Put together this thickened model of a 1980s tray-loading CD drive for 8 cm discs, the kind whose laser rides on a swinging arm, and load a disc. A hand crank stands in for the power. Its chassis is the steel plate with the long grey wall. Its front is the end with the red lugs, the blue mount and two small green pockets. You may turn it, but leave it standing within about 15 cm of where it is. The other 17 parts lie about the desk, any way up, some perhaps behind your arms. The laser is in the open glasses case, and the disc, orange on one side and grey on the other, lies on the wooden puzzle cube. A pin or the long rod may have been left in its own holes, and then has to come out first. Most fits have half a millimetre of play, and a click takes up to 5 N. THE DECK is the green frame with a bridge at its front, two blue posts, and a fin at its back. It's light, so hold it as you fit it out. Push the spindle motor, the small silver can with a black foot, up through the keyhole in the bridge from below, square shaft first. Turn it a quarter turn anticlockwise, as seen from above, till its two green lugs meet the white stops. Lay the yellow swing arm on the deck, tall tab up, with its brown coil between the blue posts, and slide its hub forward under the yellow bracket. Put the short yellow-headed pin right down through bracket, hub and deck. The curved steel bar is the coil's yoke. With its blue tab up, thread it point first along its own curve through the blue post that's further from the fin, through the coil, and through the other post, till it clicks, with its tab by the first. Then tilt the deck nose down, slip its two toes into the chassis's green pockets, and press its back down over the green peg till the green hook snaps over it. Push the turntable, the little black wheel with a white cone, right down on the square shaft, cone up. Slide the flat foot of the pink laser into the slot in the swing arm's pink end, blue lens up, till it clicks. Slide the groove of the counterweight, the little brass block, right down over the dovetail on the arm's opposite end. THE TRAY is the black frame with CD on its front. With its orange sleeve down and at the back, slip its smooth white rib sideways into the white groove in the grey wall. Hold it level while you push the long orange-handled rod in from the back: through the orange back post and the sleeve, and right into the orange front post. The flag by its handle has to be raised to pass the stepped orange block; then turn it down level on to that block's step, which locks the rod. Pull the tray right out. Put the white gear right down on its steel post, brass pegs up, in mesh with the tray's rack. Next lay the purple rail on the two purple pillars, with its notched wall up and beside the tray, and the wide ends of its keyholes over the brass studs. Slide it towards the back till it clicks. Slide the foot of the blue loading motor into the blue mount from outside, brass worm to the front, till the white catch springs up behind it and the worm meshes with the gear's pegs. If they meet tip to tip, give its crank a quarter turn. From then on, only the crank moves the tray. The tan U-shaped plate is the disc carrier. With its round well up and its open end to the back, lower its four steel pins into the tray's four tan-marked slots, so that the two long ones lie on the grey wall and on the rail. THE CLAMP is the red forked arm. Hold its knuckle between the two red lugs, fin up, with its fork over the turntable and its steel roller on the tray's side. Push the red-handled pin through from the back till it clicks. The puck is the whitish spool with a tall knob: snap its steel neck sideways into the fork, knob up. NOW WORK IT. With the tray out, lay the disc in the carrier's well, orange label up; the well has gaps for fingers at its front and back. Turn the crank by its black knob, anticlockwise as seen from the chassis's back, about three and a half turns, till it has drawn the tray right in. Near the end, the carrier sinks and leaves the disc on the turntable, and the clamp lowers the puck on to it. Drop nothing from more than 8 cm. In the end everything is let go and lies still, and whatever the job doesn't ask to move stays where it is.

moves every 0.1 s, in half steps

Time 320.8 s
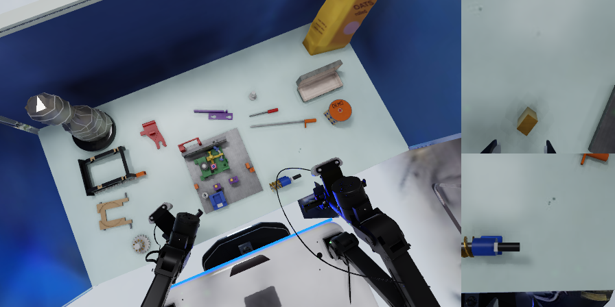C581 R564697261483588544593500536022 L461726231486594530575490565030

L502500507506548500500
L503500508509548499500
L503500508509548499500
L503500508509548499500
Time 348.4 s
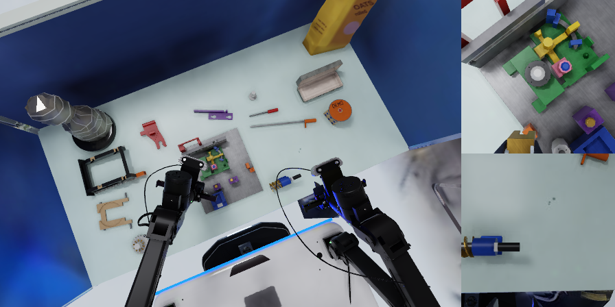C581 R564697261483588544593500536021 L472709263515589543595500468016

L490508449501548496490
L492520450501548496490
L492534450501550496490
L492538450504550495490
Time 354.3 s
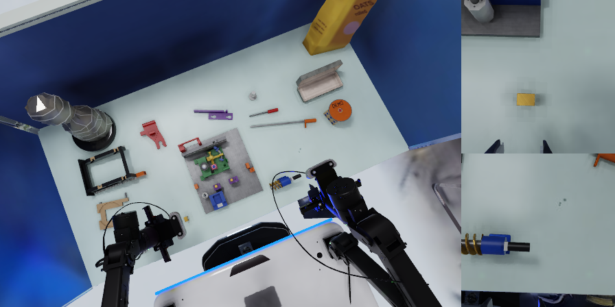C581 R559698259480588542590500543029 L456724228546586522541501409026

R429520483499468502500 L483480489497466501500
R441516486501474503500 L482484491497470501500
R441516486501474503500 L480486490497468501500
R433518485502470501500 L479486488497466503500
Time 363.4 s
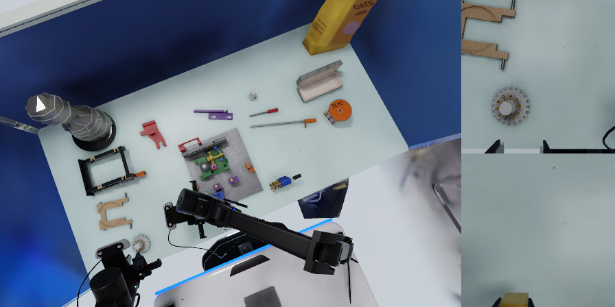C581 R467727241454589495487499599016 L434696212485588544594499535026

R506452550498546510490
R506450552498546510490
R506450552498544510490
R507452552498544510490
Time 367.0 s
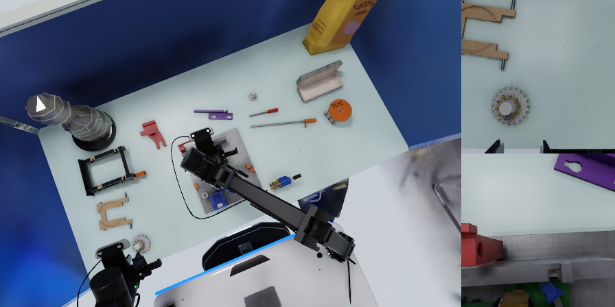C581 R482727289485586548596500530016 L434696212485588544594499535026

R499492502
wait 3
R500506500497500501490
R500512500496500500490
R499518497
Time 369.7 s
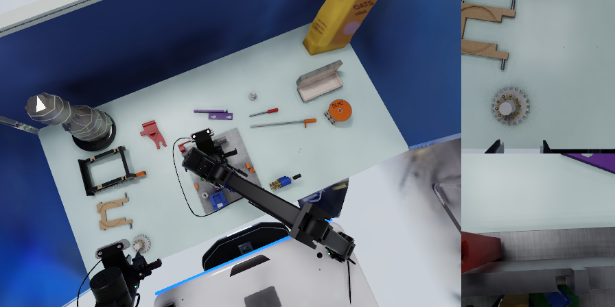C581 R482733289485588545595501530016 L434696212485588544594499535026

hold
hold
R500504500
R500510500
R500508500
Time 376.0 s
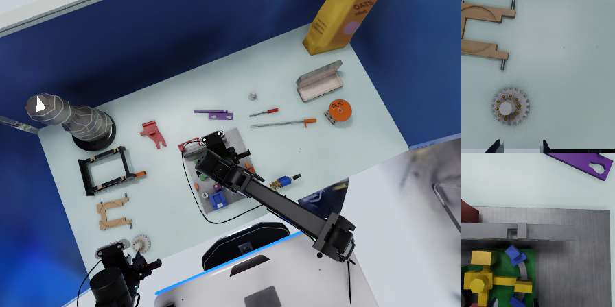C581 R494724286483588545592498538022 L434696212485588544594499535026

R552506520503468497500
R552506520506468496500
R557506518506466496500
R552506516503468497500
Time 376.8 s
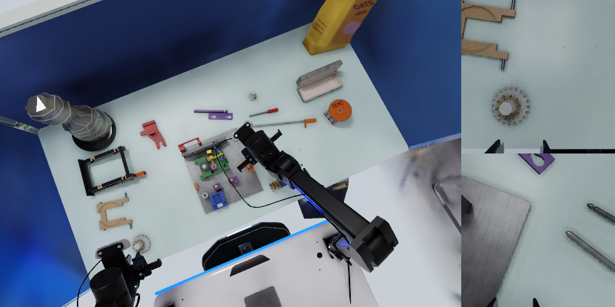C581 R519725295474587542574490566022 L434696212485588544594499535026

R555508519506464496500
R551508518505466498500
R555508517505466498500
R556508515505464498500
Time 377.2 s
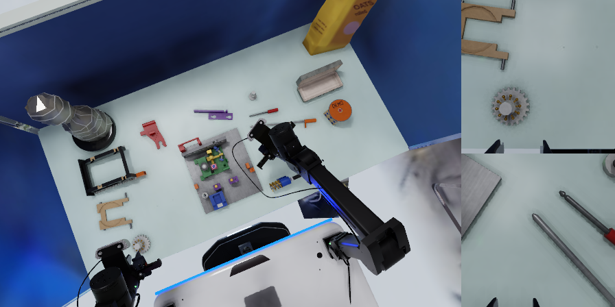C581 R531726299469586540561486578022 L434696212485588544594499535026

R550506515503466497500
R552506516503466497500
R557508514503464497500
R553510512503466497500
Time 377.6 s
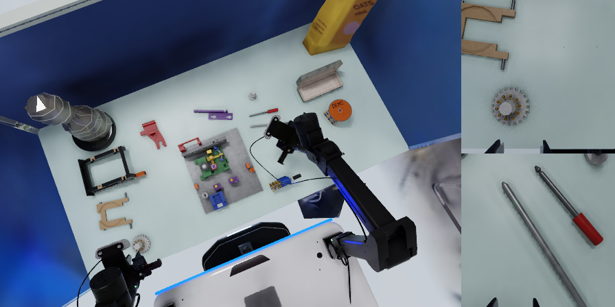C581 R542726303466586538549482585022 L434696212485588544594499535026

R553510512503466497500
R555512513503462497500
R553512512503466499500
R553512512503466499500
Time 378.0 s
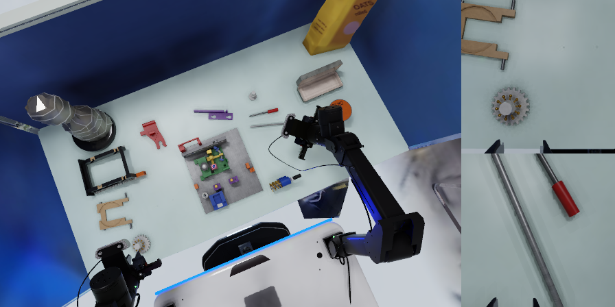C581 R555727307463586535533477592022 L434696212485588544594499535026

R555510513503464499500
R549510513503466499500
R549510511503466499500
R544510509502466501500
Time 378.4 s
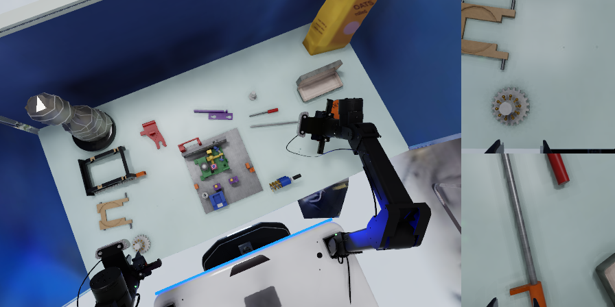C581 R568728311460587530514473595022 L434696212485588544594499535026

R540510507499470502500
R526508504499476502500
R519508501499478504500
R513506501500482504500
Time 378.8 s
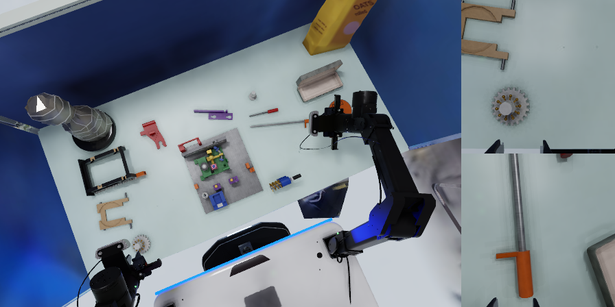C581 R576729314459587526501472596022 L434696212485588544594499535026

R511508500500486506500
R506506500500488506500
R503506499498488506500
R503504499498488506500
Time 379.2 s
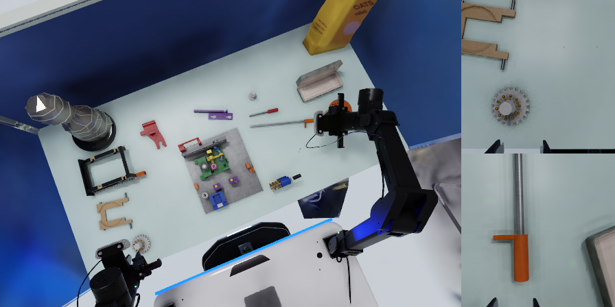C581 R579729315459588525497471596022 L434696212485588544594499535026

R503506497497490507500
R503506497497490507500
R497506497497492507500
R491504496499494508500
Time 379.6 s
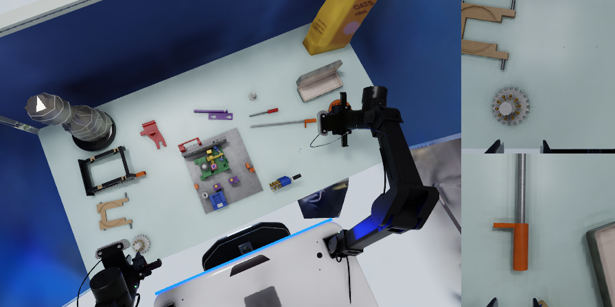C581 R581729315458588523492471595022 L434696212485588544594499535026

R489504496499496508500
R489504496499498508500
R489504496497498507500
R489504496497498507500
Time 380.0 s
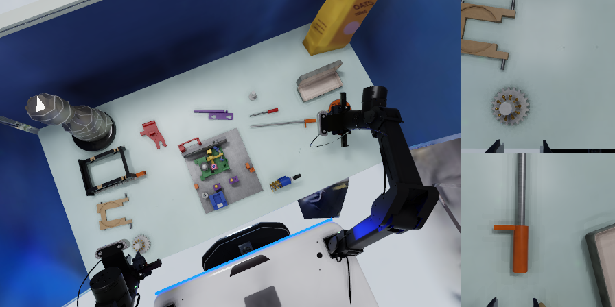C581 R581729315457587523492471595022 L434696212485588544594499535026

R491504495498498506500
R495502496
hold
hold
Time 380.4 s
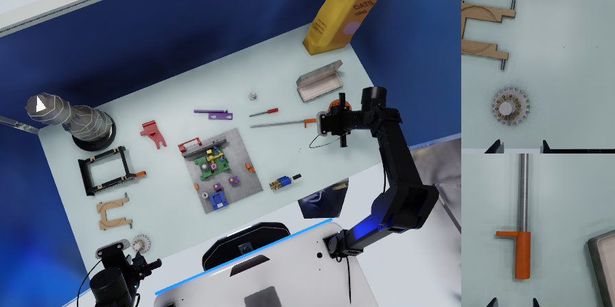C581 R580729315455586522492471595022 L434696212485588544594499535026

hold
R495512502
R489522506500498500500
R484532509
R481530510500498500500
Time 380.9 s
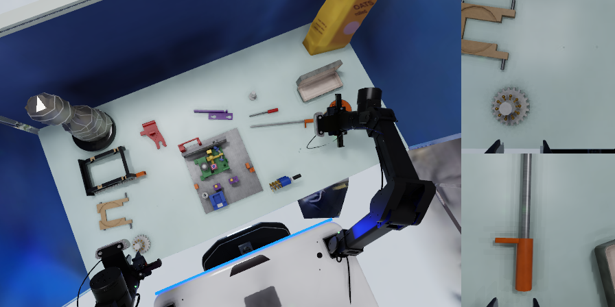C581 R579733315454586521491472595022 L434696212485588544594499535026

R486524509
R488520508
R490516509
R491516507
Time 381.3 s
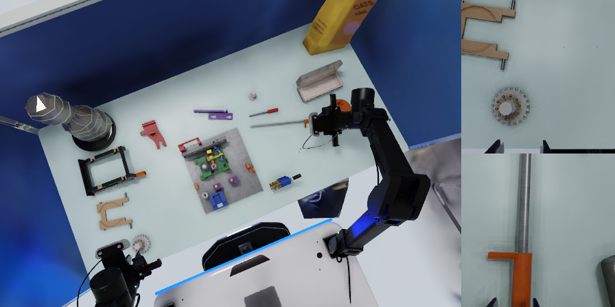C581 R576737317454586521490472595022 L434696212485588544594499535026

R493514506500500500500
R493514506
R493514506
R492512505
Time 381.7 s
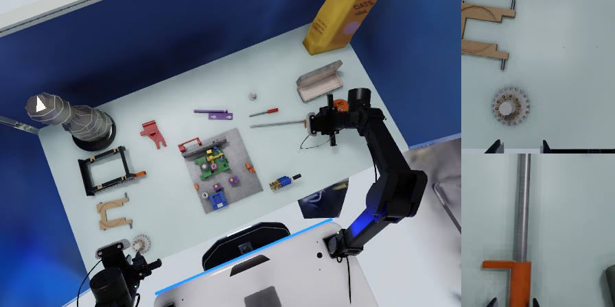C581 R575740317454586520490472595022 L434696212485588544594499535026

R494508504
R497504503
R501502503500502500478
R501500503500502500478
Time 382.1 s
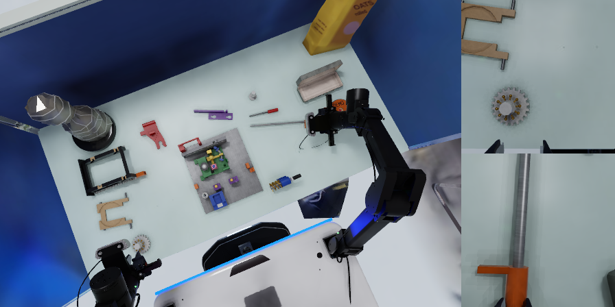C581 R574741318454586521490472595013 L434696212485588544594499535026

R500500500500502500487
R500500500500500500488
R502500501501500498488
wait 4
R502488501
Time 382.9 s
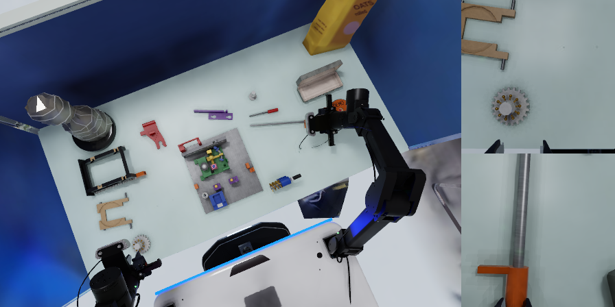C581 R574741318454586521490472595013 L434696212485588544594499535026

R502474501
R500458496498498499490
R494446493497496503490
R493454480490492503490
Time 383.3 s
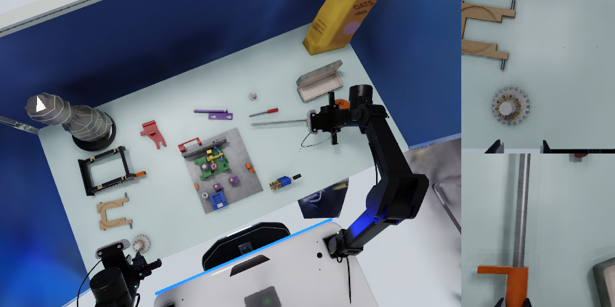C581 R574734317455587519489474596013 L434696212485588544594499535026

R489468468485488500490
R485484456477482499490
R485494449473478498490
R488504444469476497490
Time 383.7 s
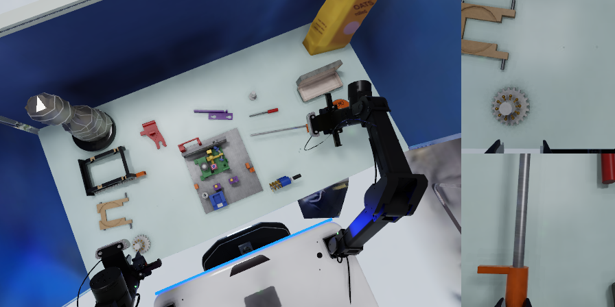C581 R572731311455589502479487597013 L434696212485588544594499535026

R490506444469478497490
R492502460477484498490
R494502466481486499490
R495504470485488500490
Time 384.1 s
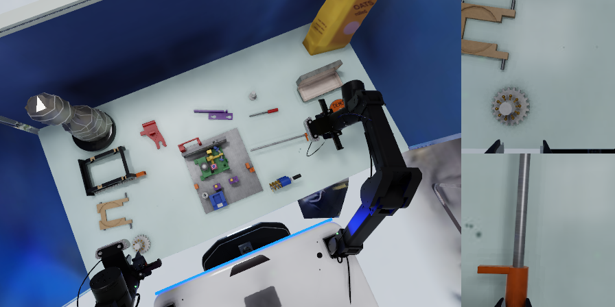C581 R571732304458590486469500595013 L434696212485588544594499535026

R494504472485490500490
R494504476487490499490
R496500483491494501490
R497504486493496502490
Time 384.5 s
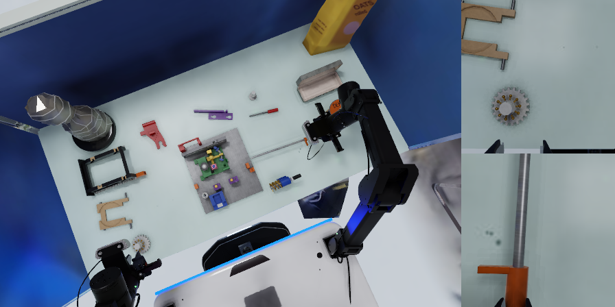C581 R571733301459589479465506593013 L434696212485588544594499535026

R496508488493496502490
R496512488493496502490
R496512488493496502490
R497506490496496500490
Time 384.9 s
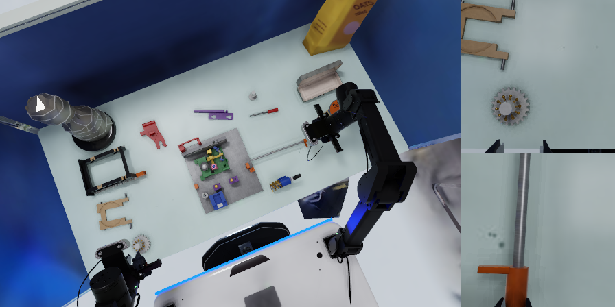C581 R571735300460588477464508593013 L434696212485588544594499535026

R497502492
R497500492
R498500493
R498498495
R498498495
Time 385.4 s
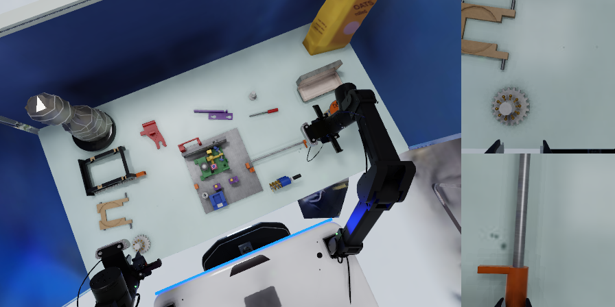C581 R570735300460589476463509592013 L434696212485588544594499535026

R498498495
hold
hold
hold
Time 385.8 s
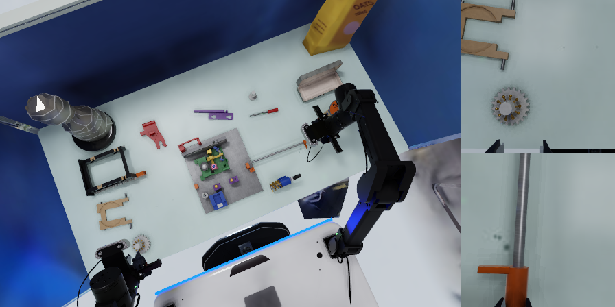C581 R570735299460588475462509592013 L434696212485588544594499535026

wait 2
L483510515500500500505
L467520530503500499505
L453526544
L451528549503504497500
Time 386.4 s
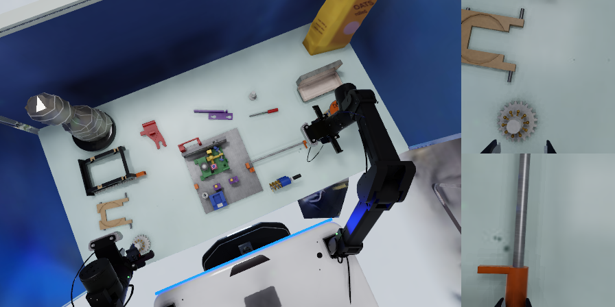C581 R570735299460588475462509592013 L427700217485589544593498537030

L449528553503506497500
L449528553505506498500
L449526553507506498500
L448522555507504498500
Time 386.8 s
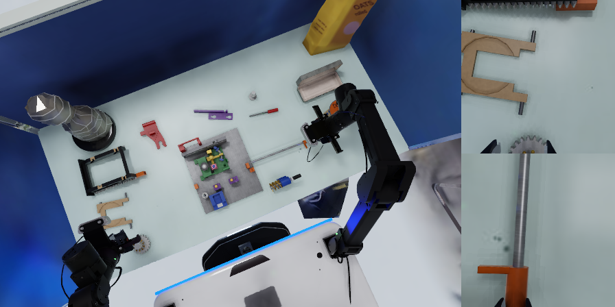C581 R570735299460588475462509592013 L417707226487589544593496536030

L448522555505504498500
L447524554505504498500
L447524552505504498500
L447524552506504496500
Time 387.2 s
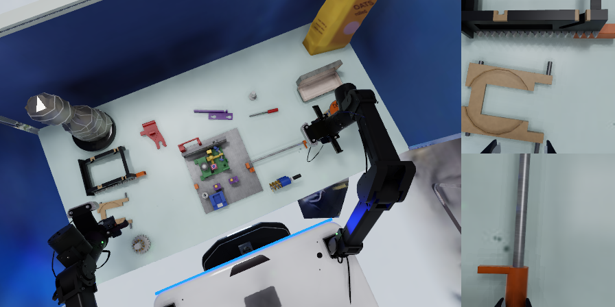C581 R570735299460588475462509592013 L407712235489588545593493535030

L449524553508504497500
L449524553507504498500
L449524553505504498500
L447524552505504498500
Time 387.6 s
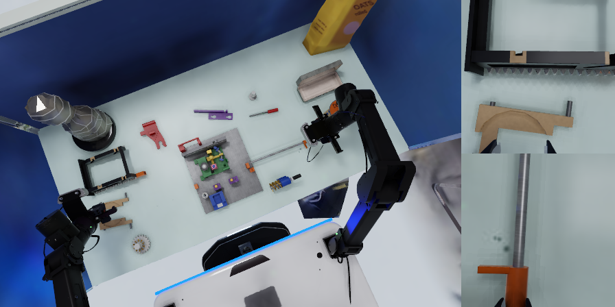C581 R570735299460588475462509592013 L396718245491588547593491534030

L448526551505502498500
L450524551506502496500
L453522550506504496500
L458520542505504498500
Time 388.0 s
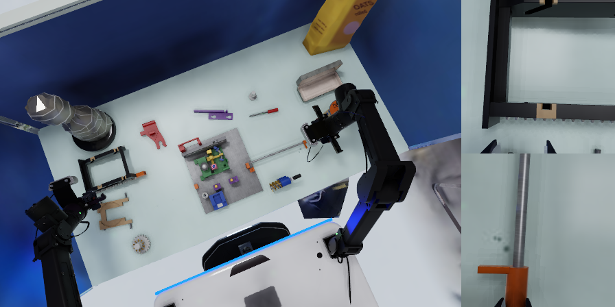C581 R570735299460588475462509592013 L386724254493587549593488534030

L470514533
L476510527
L480506524503502497500
L484506519
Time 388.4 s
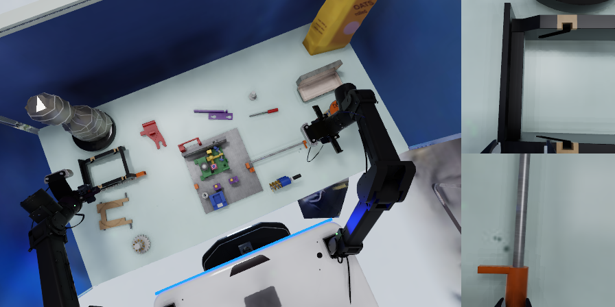C581 R570735299460588475462509592013 L381727259493587549593488534030

L488506515
L493504512
L492504510
L492502510
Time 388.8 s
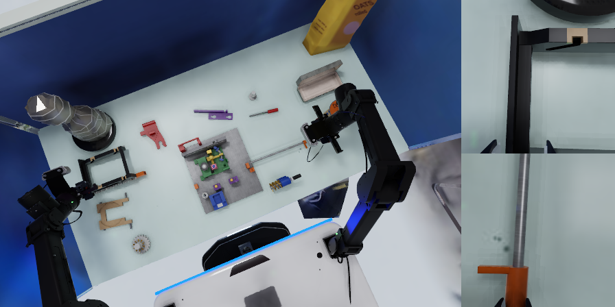C581 R570735299460588475462509592013 L379728261494587550593487534030

L494504510503502497500
L496502509
L498500506
L500496504
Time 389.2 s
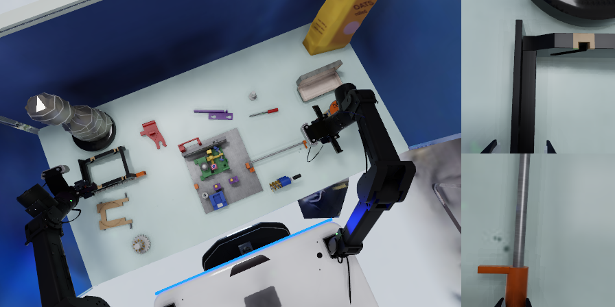C581 R570735299460588475462509592013 L378729262495587550593486534030

L501496503
L501496503
L503496503
L501496503
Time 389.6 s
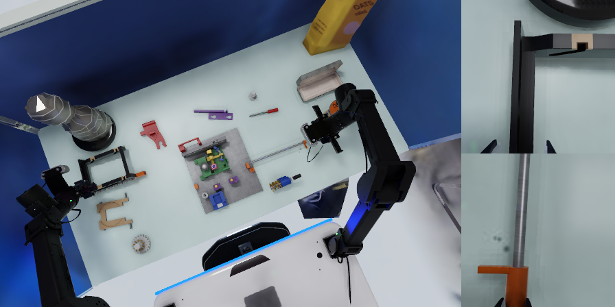C581 R570735299460588475462509592013 L378729262495586550593486533030

hold
hold
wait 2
L497508507499502502500
L497518514498502506500
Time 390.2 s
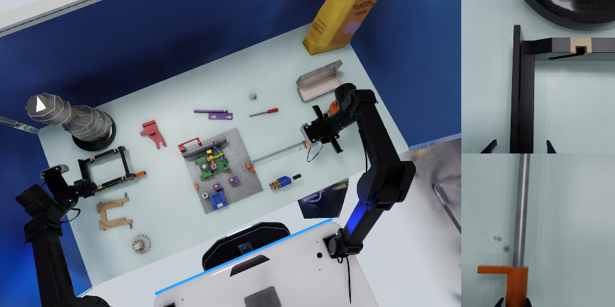C581 R570735299460588475462509592013 L377729263495586551594486532030

L496530520498500506500
L497534518498500506500
L496524516
L494520510499498504500
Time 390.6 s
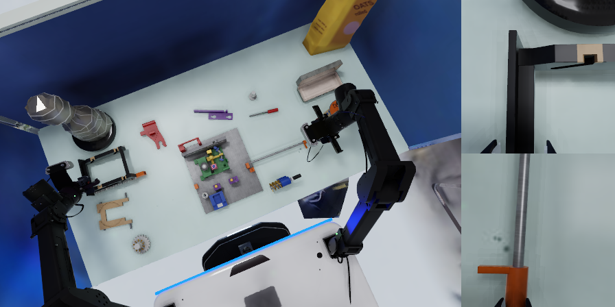C581 R570735299460588475462509592013 L377734266493586551594489532030

L496518511
L498518510
L499516508
L497514507
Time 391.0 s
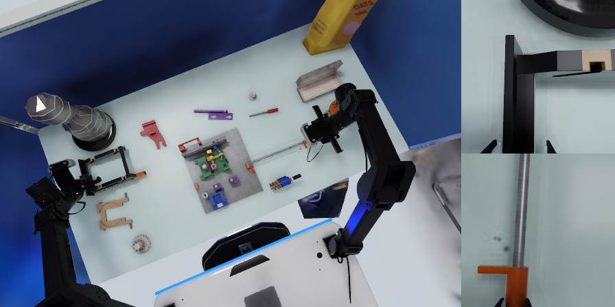C581 R570735299460588475462509592013 L376737267493586551594490531030

L497516507
L499516508
L500510504
L499504502
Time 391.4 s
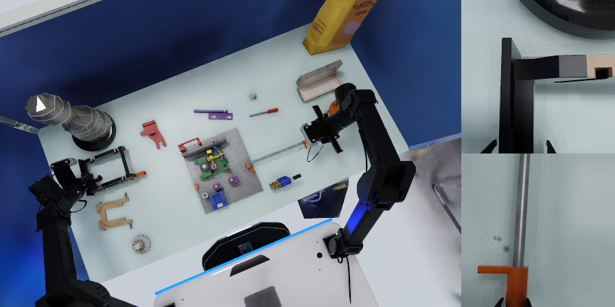C581 R570735299460588475462509592013 L376738268493586550594490531030

L498502499499498502470
L498504499499498502470
L500504500497498501483
L499504497497498501485
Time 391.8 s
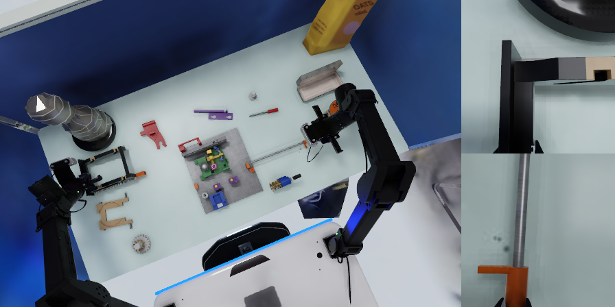C581 R570735299460588475462509592013 L376738269493586551594489531017

L501504498497498501485
L501504498497500501485
hold
hold
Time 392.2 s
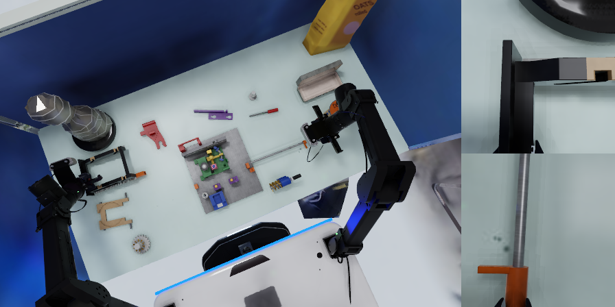C581 R570735299460588475462509592013 L376738269492586551594489532017

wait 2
L500486500
L500472500
L509450499
L518430503
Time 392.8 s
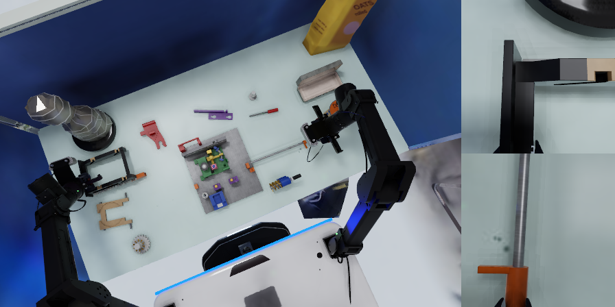C581 R570735299460588475462509592013 L377736267491588546594492533017

L543424506505502498490
L564428512508502497490
L567446511506500496490
L569458505504498495490
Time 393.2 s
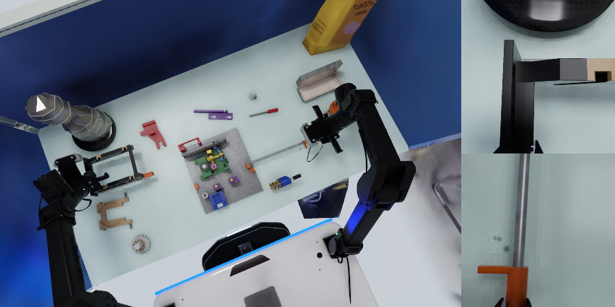C581 R570735299460588475462509592013 L387727268490589545595494532017

L569460504
L573454505504498495490
L555462508504498495490
L554464506504498495490
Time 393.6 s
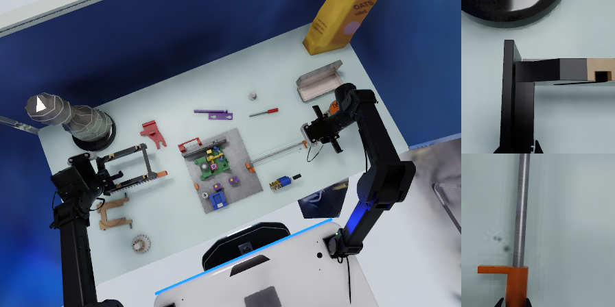C581 R570735299460588475462509592013 L398722269490589544595495532017

L559464502501496496490
L573458505
L557464507504500495490
L554470504504498495490
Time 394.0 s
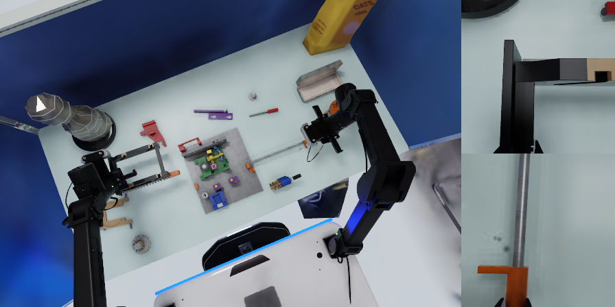C581 R570735299460588475462509592013 L409718269489590542595496532017

L559470502502496494490
L578462505504496495490
L560470506505498493490
L554478504504496495490
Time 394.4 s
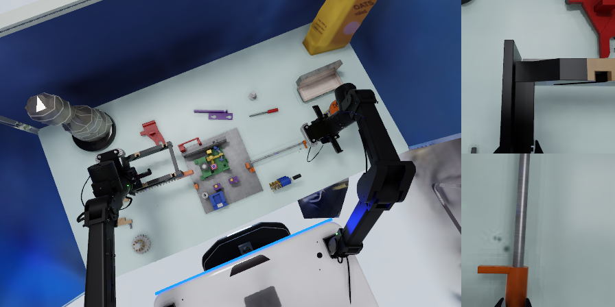C581 R570735299460588475462509592013 L421715269489591540595497533017

L559484504501496496490
L580482505501498496490
L561482504503498493490
L575488510505502487490
